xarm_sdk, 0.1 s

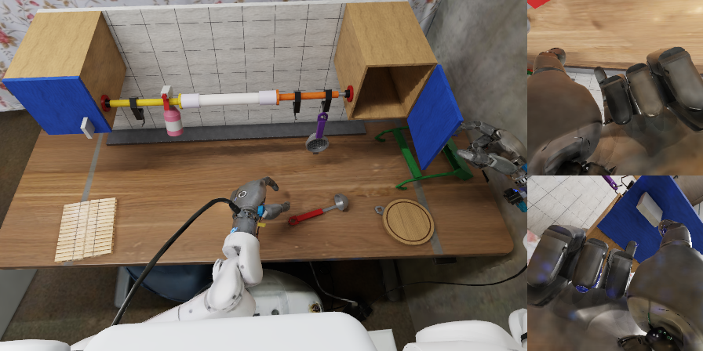R 440 -465 315, 7 100 0, -100 7 0, 38, tips -48 -141 241, -45 -189 241, -19 -147 138, 2 -149 134, 22 -156 126. L 429 -81 116, 23 -51 -83, 87 50 -6, 41, tips -75 143 227, -75 196 227, -35 155 128, -17 158 123, 1 165 116. Camera 19 -17 903, 52 -2 -85, -5 -100 0
right.set_servo_cartesian([439.9, -465.2, 314.5, 140.3, 89.9, -133.6])
right.set_gripper_position(340)
right.move_thumb(-47.6, -141.4, 241.0)
right.move_index(-44.6, -188.9, 241.2)
right.move_middle(-18.6, -147.3, 138.3)
right.move_ring(2.3, -149.5, 133.8)
right.move_little(22.3, -156.3, 125.7)
left.set_servo_cartesian([429.0, -80.8, 115.5, -175.6, 33.6, 122.3])
left.set_gripper_position(375)
left.move_thumb(-75.0, 142.5, 226.6)
left.move_index(-75.3, 195.9, 227.5)
left.move_middle(-35.3, 155.4, 127.6)
left.move_ring(-16.7, 158.1, 123.4)
left.move_little(1.5, 164.8, 116.5)

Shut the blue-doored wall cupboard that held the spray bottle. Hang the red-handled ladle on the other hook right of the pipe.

right.set_servo_cartesian([439.7, -465.0, 314.4, 184.8, 89.9, -89.3])
right.set_gripper_position(335)
right.move_ring(2.3, -149.6, 133.7)
left.set_servo_cartesian([423.2, -104.9, 109.2, -178.5, 24.6, 117.4])
left.set_gripper_position(383)
left.move_ring(-16.7, 158.0, 123.5)
